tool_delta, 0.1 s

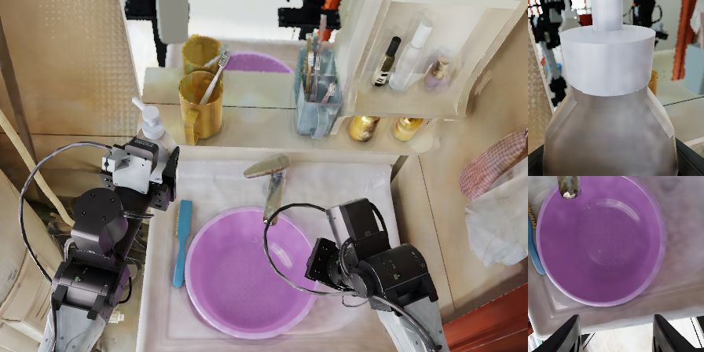R 170 771 273, -16 92 35, 93 26 -25, 46. L -123 646 420, 25 4 97, 97 4 -25, 65. Camera 1058, 7 86 50, 100 -9 0

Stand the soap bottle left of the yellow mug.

R499499488504502498501 L518472516511498496477
